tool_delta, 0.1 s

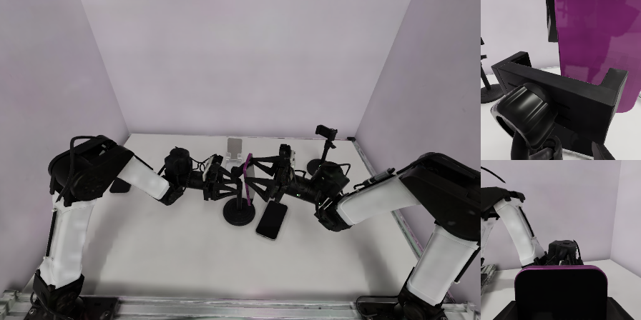R 40 419 439, -94 -20 26, 27 -1 96, 70. L -5 524 482, 99 4 -15, -15 5 -99, 42. Camera 672, 1 66 75, 100 -2 0

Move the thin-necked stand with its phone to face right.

R500500500500500500459 L487491505503498496499
